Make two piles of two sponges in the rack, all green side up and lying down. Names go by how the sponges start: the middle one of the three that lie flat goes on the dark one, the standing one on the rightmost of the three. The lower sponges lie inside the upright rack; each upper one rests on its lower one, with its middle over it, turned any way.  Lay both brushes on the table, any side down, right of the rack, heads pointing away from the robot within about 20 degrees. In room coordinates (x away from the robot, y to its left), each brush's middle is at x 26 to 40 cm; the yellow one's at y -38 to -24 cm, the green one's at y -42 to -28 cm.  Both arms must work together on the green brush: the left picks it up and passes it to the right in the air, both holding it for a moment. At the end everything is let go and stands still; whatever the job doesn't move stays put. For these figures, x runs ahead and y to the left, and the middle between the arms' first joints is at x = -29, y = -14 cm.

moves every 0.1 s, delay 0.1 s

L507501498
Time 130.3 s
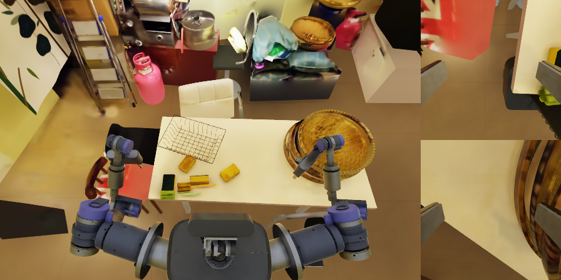C559 R624819384499600499575501566090e653796325 L389813390501600506600499501090e383802332

R497500501 L517500496
R496500501 L527502493502501500500
R497500500 L533503492503501500500
R498500500 L542505489503501500500
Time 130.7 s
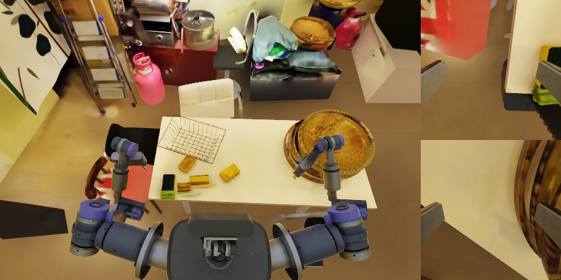C559 R624819384499600499575501566090e653796325 L398815387501600507600499501090e389804329

L549506486503500500500
L555507484503501499500
L558507484504501500500
L554506485504501500500
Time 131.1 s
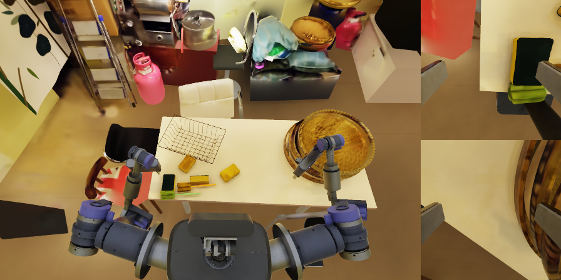C559 R624819384499600499575501566090e653796325 L420819381500599513600500502090e400807321

L551506485503501499500
L543505488502501500500
L535503490502501500500
L526501493
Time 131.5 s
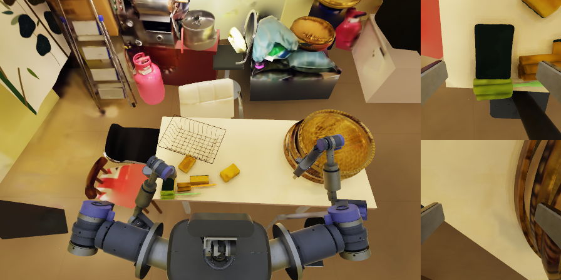C559 R624819384499600499575501566090e653796325 L438821375500599516600500502090e409808314

L519501495502501500500e501500499
L510499498e496500502
L504498500
L502498500
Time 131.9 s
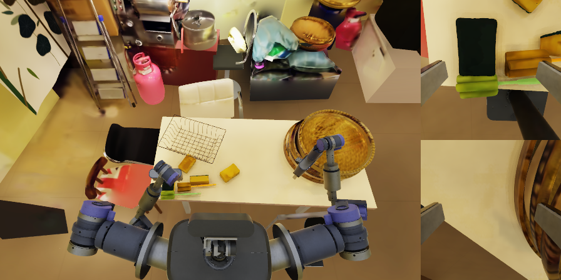C559 R624819384499600499575501566090e652796325 L443822374499598518600500502090e410809313

L502498500
L502497501
L502497501
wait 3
R491500500501504500500 L497505504
R482501501501508500500 L494511507
R471502501502512500500 L489518511
R462501501503516500500 L485524515499501500500
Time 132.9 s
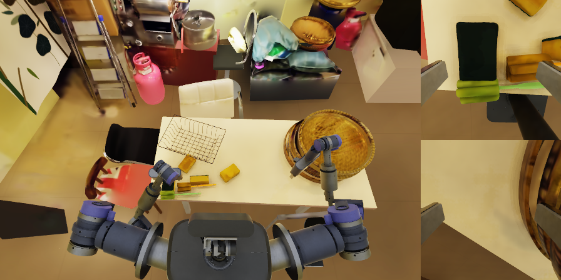C559 R617820384500600501583500556090e645799326 L441826377500598518600500501090e406809312

R451502501504521499500 L486532516e474503494
R443502502505525499500 L489538516e474503490
R438502502505525500500e448508504 L494536511
R436502502505526500500e446505503 L498532506
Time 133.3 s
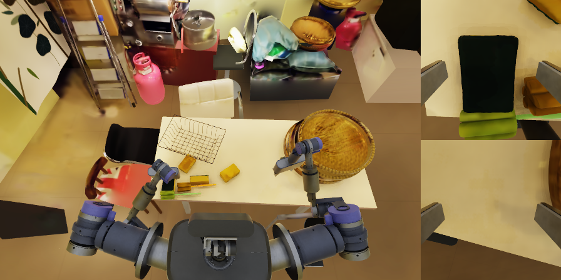C559 R594821385503600507597496522090e625803327 L436841384500598518600500501090e398810309

R436503501505526499500 L499523504
R436502501505527499500 L499516503
R436502502505527500500 L500509501500501500461
R434502501505526500500 L500503500500501500461
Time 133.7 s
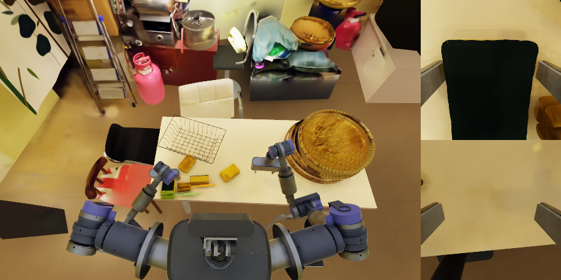C559 R568822387509599513598494479090e600803327 L436848385500598517600500500072e396811306

R437502501505527499500 L500500500500500500479
R437502501505527499500 L500500500500500500490
R438502500504525500500 L500500500500500500490
R439501500504524500500e457478501 L500500500500500500490
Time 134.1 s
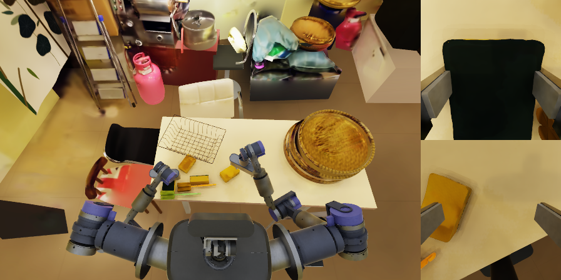C559 R541824388516598515580496440090e576797324 L436848385500598518600500500061e395811306

R449501500504520500500e469480508 L500491500
R460501501503516499500 L500482500
R471500501502512499500 L502471503
R479500500501508500500e492489510 L504462506
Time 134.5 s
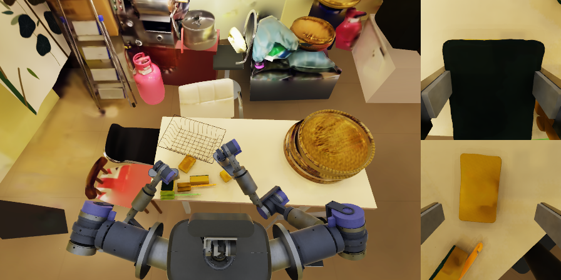C559 R523824388521597514562498421090e564790326 L435842385499599517600501500061e398810311

R489500499501504500500e504495515 L515460521501503500490
R498499500 L524461534501505500490
L530468544501506499490
L535476550500507499490
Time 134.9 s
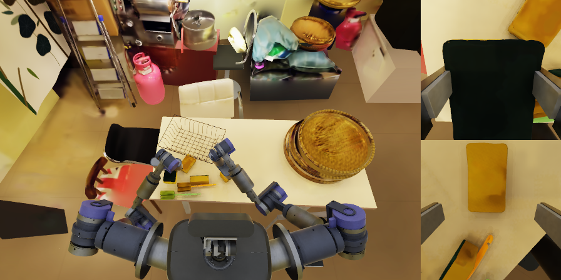C559 R520824388522597515559499419090e563788329 L444827397501598517600500494061e406803328

Re510499513 L536482552500507500490
Re512499517 L536487552501508500490
L537492553500508500490e513466544
L537495553500507500490e513463543
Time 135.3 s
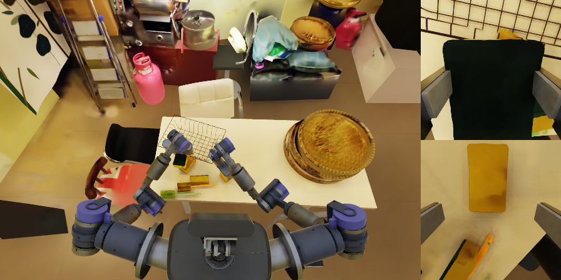C559 R520824389522596515559500419090e566788332 L461822419504599516598499482061e416791347

L535497552501507500490
Re511498515 L535499550501507500490
Re512498516 L529503541500506500490
L523503534500504500490
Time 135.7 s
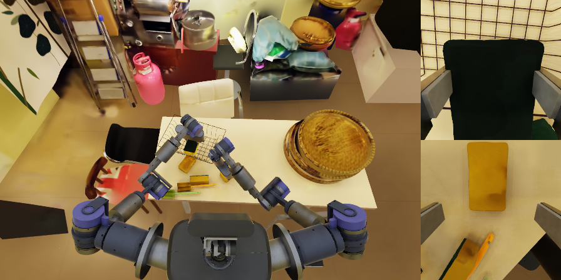C559 R520824389521597515559500419090e567788334 L475823439505599516596500472061e423776360

L517501524500503500490
L512501517500503500490e504480513
Re508498511 L506500508e499489508
Re507498510 L500499503
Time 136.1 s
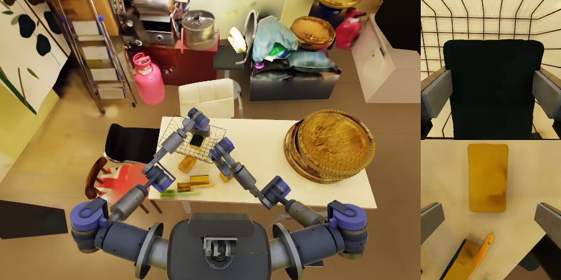C559 R520824388521597515559500419090e568787335 L482823446506598516594499467061e427768366

hold
hold
hold
hold
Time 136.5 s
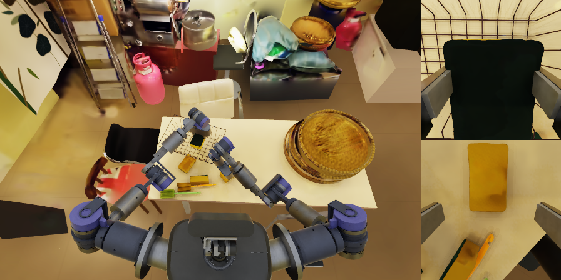C559 R520824389521597515559500419090e569787337 L482823446506599516594499467061e427767366

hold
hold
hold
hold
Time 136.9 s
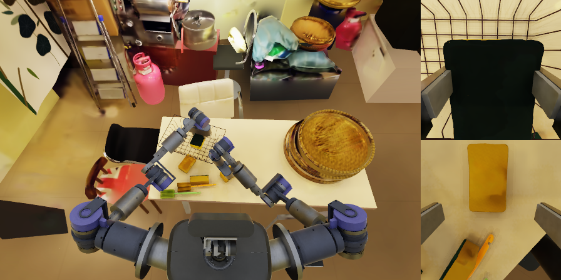C559 R520824389521597515559500419090e570787337 L482823446506599516594499467061e427767366

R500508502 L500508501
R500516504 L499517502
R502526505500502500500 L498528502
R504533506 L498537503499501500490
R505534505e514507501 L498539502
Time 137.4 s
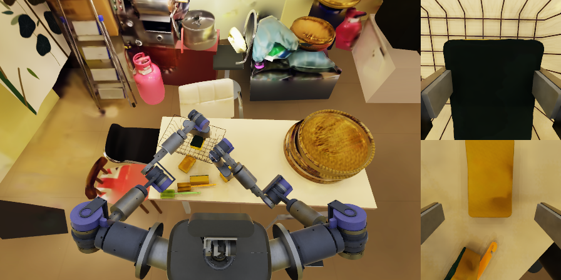C559 R521834391522597515557500418090e572789336 L480834448506599516594499467061e427769365

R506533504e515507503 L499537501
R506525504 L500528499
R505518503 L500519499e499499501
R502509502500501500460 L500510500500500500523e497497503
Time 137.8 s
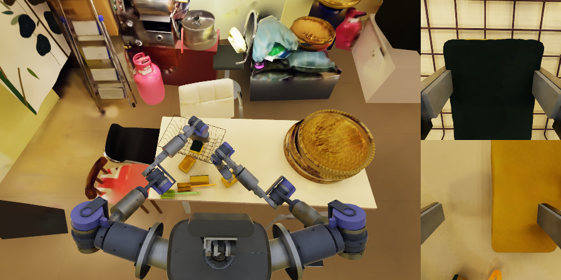C559 R522844392521597514558499419090e576792336 L481847448506599516594499466061e427770364

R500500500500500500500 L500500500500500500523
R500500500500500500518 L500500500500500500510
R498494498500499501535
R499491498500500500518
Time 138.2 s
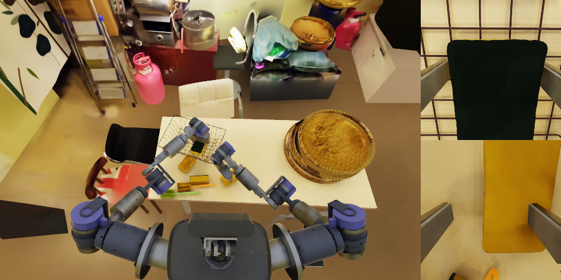C559 R522843392521597514559499419090e576792336 L481847448506599516594499466084e427770364

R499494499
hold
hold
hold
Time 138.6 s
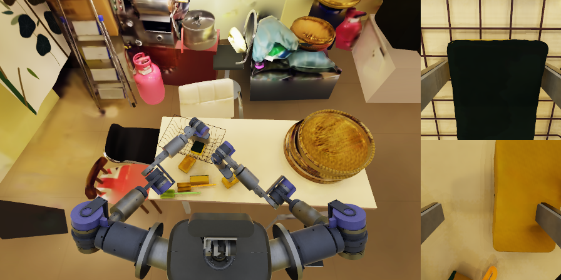C559 R523841392522597514559498419090e576791336 L481847448506599516594499466084e427770364

hold
R499495499 L500491499
R499491498 L499482497
R498487496 L498472494500500498500
R497484493 L498464491500499497500
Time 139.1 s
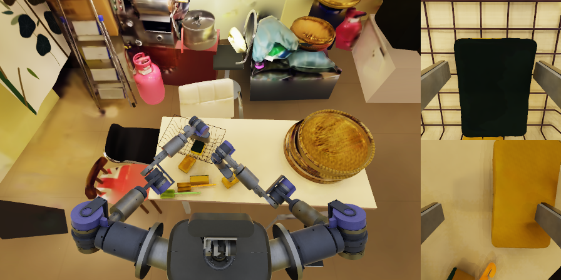C559 R523838391522597513559498419090e576791336 L481839447507598516594499466084e423772363

R500488484501501500500 L501465482498496484500
R504493476e508507496 L504470472496494472500
R506507481500501499500e512508497 L504475469495492467500
R508519490 L504480468495492466500
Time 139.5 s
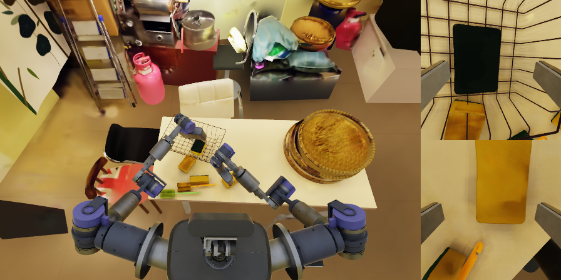C559 R522835382522597514558499418090e576793335 L482825437540591513590464475084e411784355

R507520497 L502483467495492466506
R505518501 L504481467495491465506
R503514502 L505481466495491466500
R502510501 L505480466495492466500
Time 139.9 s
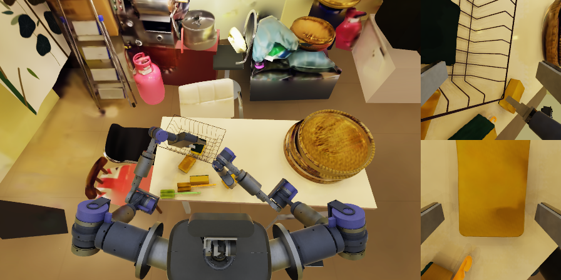C559 R525843382522597514558498418090e580795333 L483816424578560516562422490089e403801334

R501505501501500500460 L503481468495492466500
R501502501501500500460e506499506 L503482470495492468500
R500501500500500500474e505498507 L504484474496494473500e504513450
R500500500500500500491 L504488478496495478500e501509459
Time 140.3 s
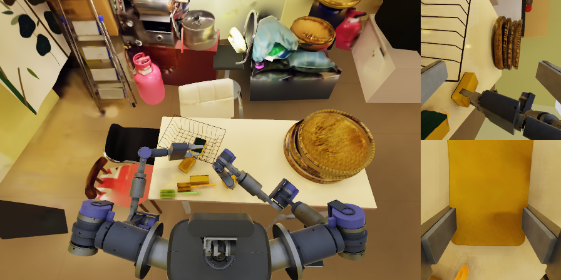C559 R525845382522596514557499418054e581796333 L486807411596519522519402501090e406810311

R500500500500500500492 L501492484497496484500
R500500500500500500492 L500494490498497489500
R500492500500500500492 L501497495499499494500
R500484500 Le484501498
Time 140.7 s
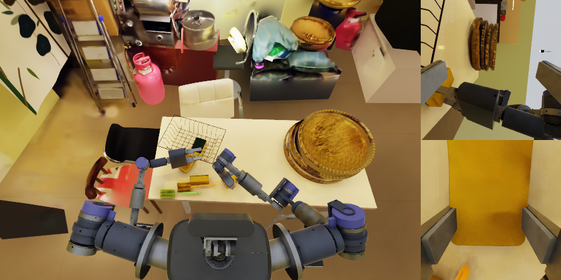C559 R525844382523596514557499418054e581795335 L486804407596503526502400504090e406812300

R499473501501500502490 Le479501500
R498464502501499503490e501491515
R493461506506494512490e515500510
R489461510511491520490
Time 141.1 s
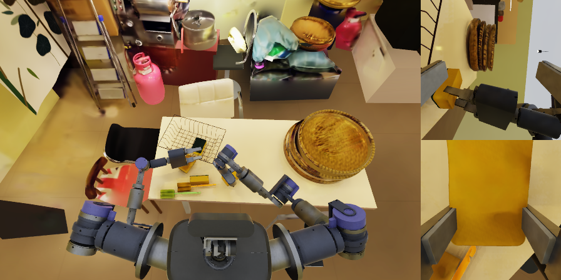C559 R524829384513597519560508421054e585795337 L486804407596502526501400504090e401813300

R488472511514489525490 Le485500501
R487482512515488527490 Le483500501
R487484512515488528490
R488485511515488527490
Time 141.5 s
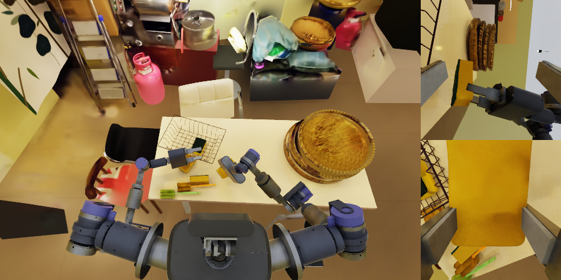C559 R517819389470587539562549439054e604802329 L486804407596502526501400503090e399813301

R490487511515488527490
R488486510514487528490
R488485509514487528490e553508458 Le487500501
R488484510514488528490e547502467 Le486500501
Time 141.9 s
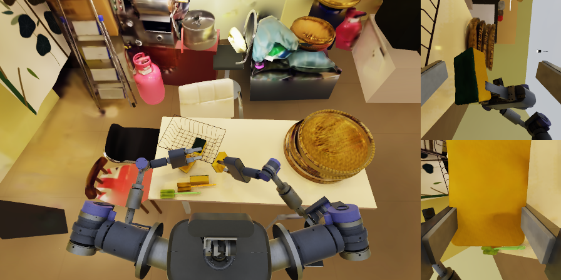C559 R511811394430554546544584467054e629808316 L486803407596502527501400503090e399813301

R490486510513489527490
R490486508511490524490
R496495505505495514490
R497497505503496511490
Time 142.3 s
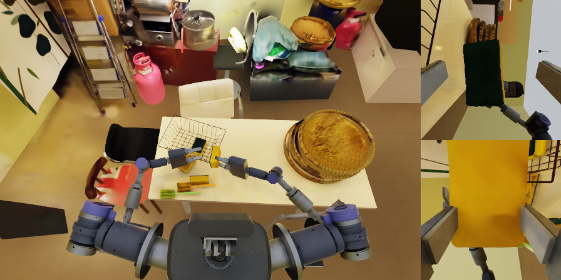C559 R507806398412521542517598486054e644806312 L486804407596502527501400503090e396812301

R493493503506494512490
R496496503502496510490
R498496504501497509490e475513480 Le491499501
R496497501503496508490e470513479 Le491499501
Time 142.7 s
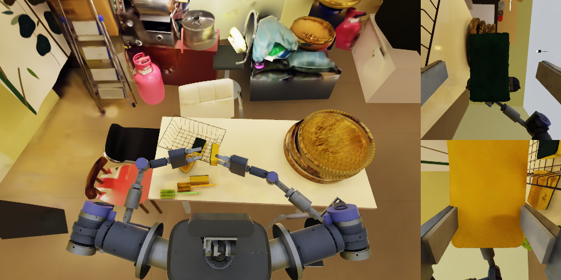C559 R506803400407505536504600497054e643806312 L486803407596502527501400503090e395812301

R497496501501498505490
hold
hold
hold
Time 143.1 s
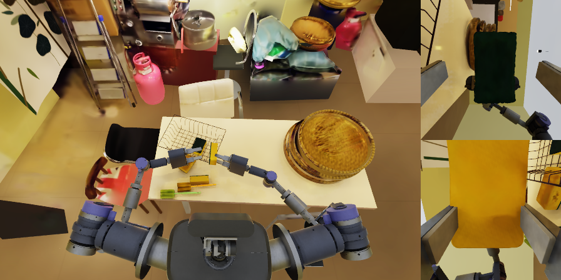C559 R505803400406500535499600497054e637809308 L486804407596502527501400503090e394812302

L506498501500499501500
L512496502
L520496504501500501500
L526497507500499501500
L527498507
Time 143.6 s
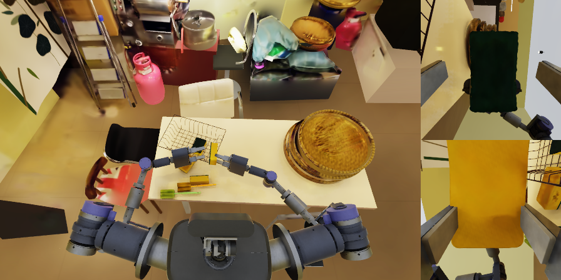C559 R505803400406500535499600497054e637809308 L493803409596504528503400504090e397812303

L527500507
L521500506e502498512
L515499504e497498510
L507501501501501501460
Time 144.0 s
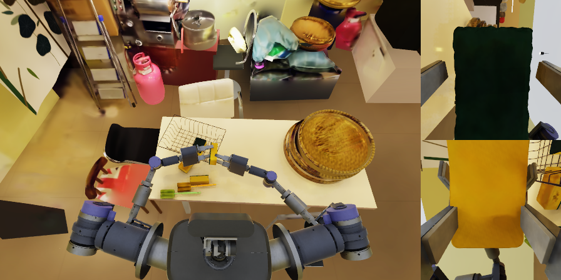C559 R505803400406500535499600497054e637809308 L503803411596504528503400504090e401811306

L502500500501500501460
L500500501500500500474
L500500500500500500491
L500500500500500500492
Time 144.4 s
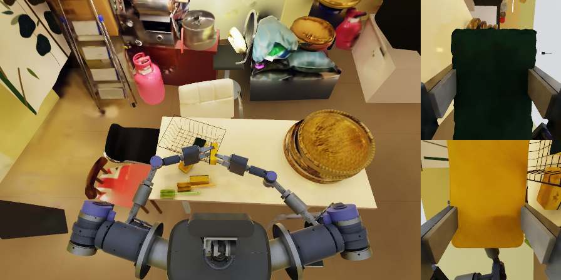C559 R505802400406500535499600497054e637809308 L504803411596504528503400504055e401811307

L501500500500500500492
R500500500500500500531 L500499500500500500492
R500500500500500500531
R509500497500500500515 L493500503e488499505
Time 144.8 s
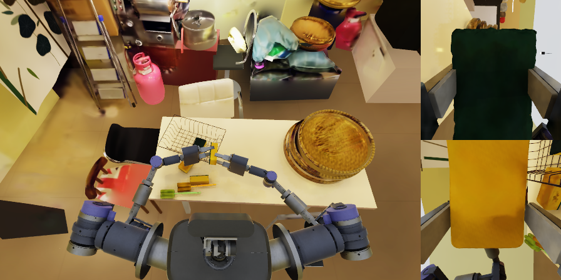C559 R505802400406500535499600498085e639808307 L504803411596504528503400504055e399811308

R517500494 L486501506e483499507
R518504493499501494500 L479505512502501508490
R517507493498501488500 L475507518503502515490
R498507495499500484500 L472508525505504523490
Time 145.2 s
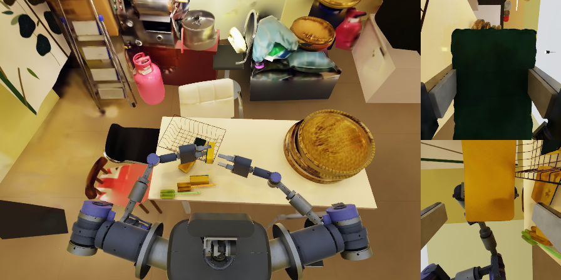C559 R511804397407509535507600494084e645805311 L496805416596513526513401502055e392809314

R485507504500502483500 L483505517504503515490
R475509509500502478500e470499532 L481506519505502516490e488487529
R480508508500502483500e461509513 L488507512503502513490
R473508512498503478500 L481505520505503518490
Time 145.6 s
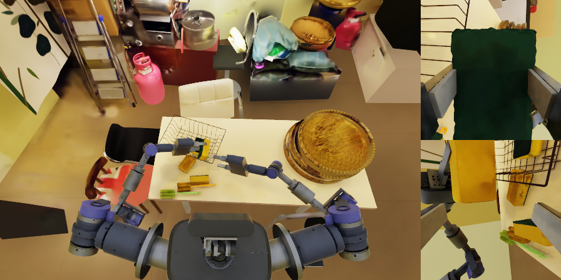C559 R503807398413533537532594490084e641800328 L488807425590535525537407494055e384803330

R459514511496503468500 L469513529506504529490
R454513512497503465500 L466511535508505532490
R450510511495503466500 L464510537508505532490
R454509511495503467500e391454538 L464509536507505532490
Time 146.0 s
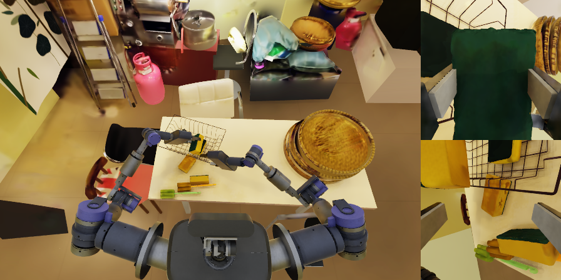C559 R487816405444575536573565479084e606792344 L476814436569569523573434482055e381791347

R457509511496502468500e393445522 L465510535507505532490
R462508508497502474500 L467509533507505529490e515471532
R466504505497502479500 L470508531507505527490e518475525
R476503504498501485500 L477506525506504523490
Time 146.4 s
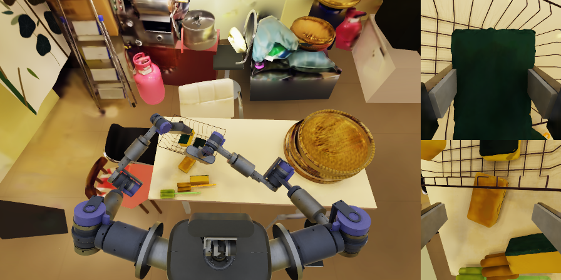C559 R471821409480593531591529472084e569772353 L460819451533590528592475471055e385778362

R485501504499500489500 L480506521505503519490
R491499500499500495500e474483489 L485504515503502514490
R497499499e490499491 L490502510502501510490
L495501505501500505490
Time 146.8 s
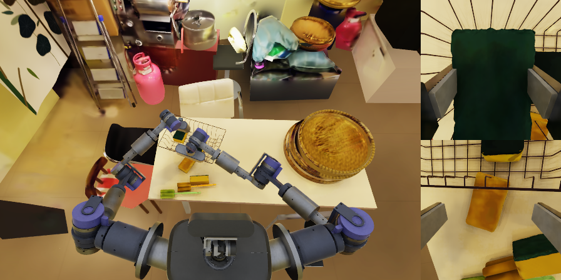C559 R467821409489595530594520471084e555762351 L454821457513594532594498467054e389772368

L499500502
hold
hold
hold
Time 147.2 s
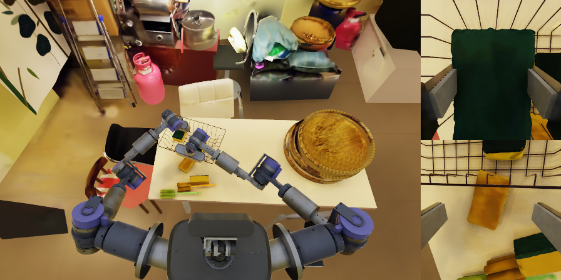C559 R467821409489595530594520471084e554762350 L453821458512594532594499467054e390771368

hold
R502500498501495499478 L500509499
R504501496501491498478 L501518499499501500490
R505500492500485498493 L501529498
R508500491500481498500 L501538497499501501490
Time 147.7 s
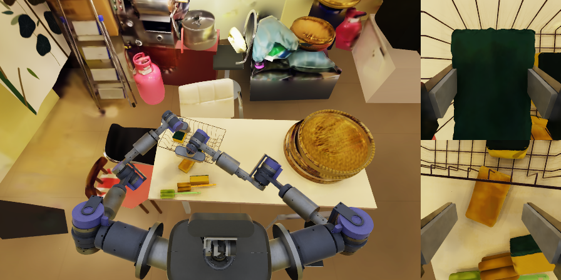C559 R467821407487595529597518486063e557765350 L454828458513594531594499467054e391773367

R511501489501476497500e518519500 L501540498
R513502487501471496500e520520499 L501538499
R514502486501469496500 L500530499
R515501486501468496500 L500521499
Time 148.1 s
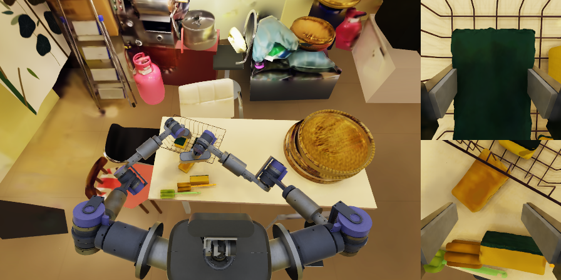C559 R472821401480595523595513529063e565771352 L454844457512595530594499466054e392776364

R516501486501468496500 L500510499500500500530
R515501486501468496500 L500502499500500500530
R515501485501468496500e513509500 L499493498500500500515
R515501486501468496500e510509498 L499487496
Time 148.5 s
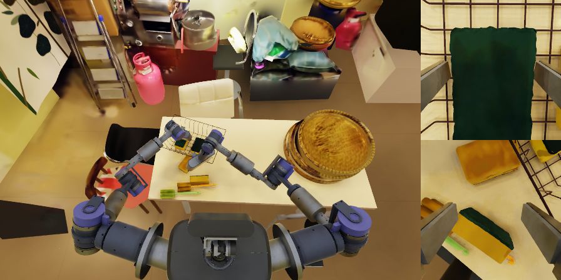C559 R478822394477596513569506572063e574774355 L455845456512594530594499465084e392777363

R515502485501468496500 L497480494
R516501485501468496500 L496474492
R515500486501469496500 L496468490
R513500487501471496500e503501500 L495463489
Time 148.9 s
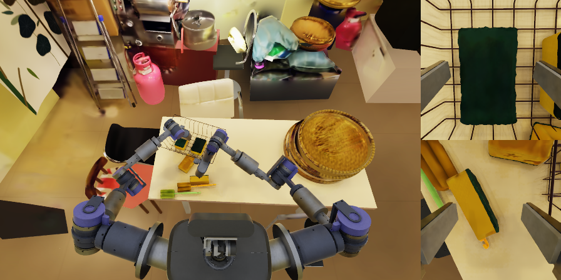C559 R485822387478598504526502597063e578776356 L453835452511595530594500465084e390777364

R511500490501476497500e499503497 L495467490e497499501
R509501490500481497500 L496472492e500500500
R507501493500486498500 L498481493
R505500496500490499500 L499486496
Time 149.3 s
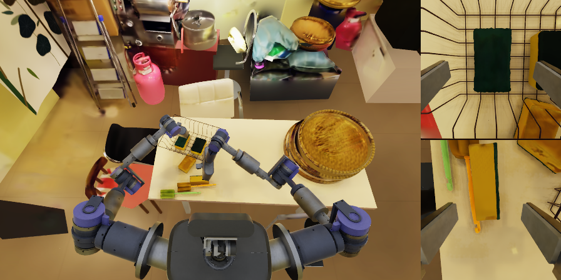C559 R489822383482598498495501600063e579776356 L451823449511595530594500465084e387776364

R502500499500495499500e497503496 L499493498
Re496504494 L500498500
hold
hold
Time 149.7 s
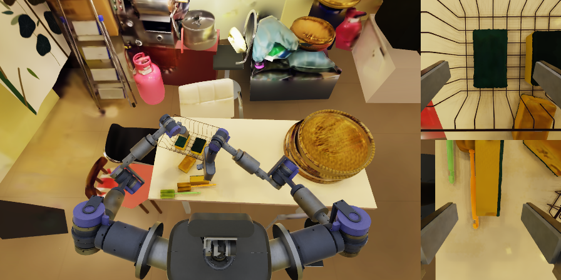C559 R490822383483599498490501600063e579777356 L451821449511594531594500465084e387776364

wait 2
R501506498500501500500
R500513497500502500500
R499521497
R497527498500502500500
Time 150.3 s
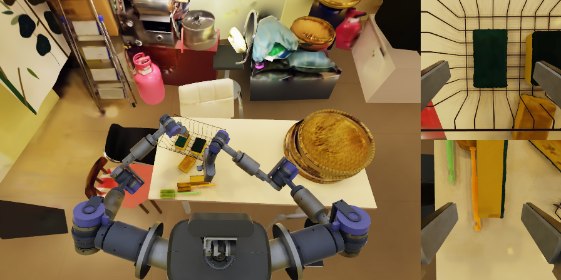C559 R490827382483599498492501600063e579779353 L451821448511594531594500465084e387776364

R497528498e497514485
R496527498e496512485
R496521498
R498514499
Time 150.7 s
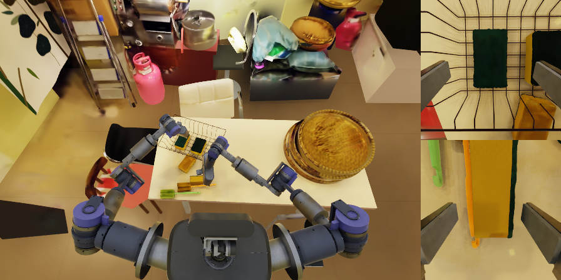C559 R488838381483599498494501600063e578783349 L451821448511594531594500465084e387776364

R499507500500500500460
R499502500500500500460
R499500500500500500474
R500500500500500500490
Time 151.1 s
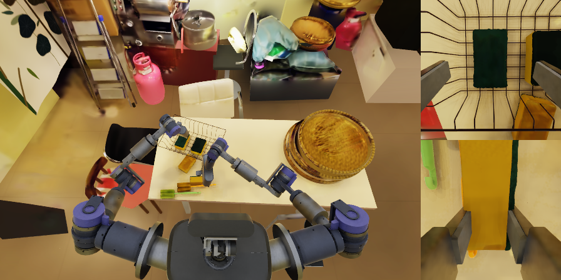C559 R488840381483599498494501600027e578783349 L451821448511594531594500465084e387776364

R500500500500500500492
R500500500500500500492
R500492501500500500492 L504497494499499497506
R500484500 L509493488498499495506
R501473501501498501490 L515488482498498492500
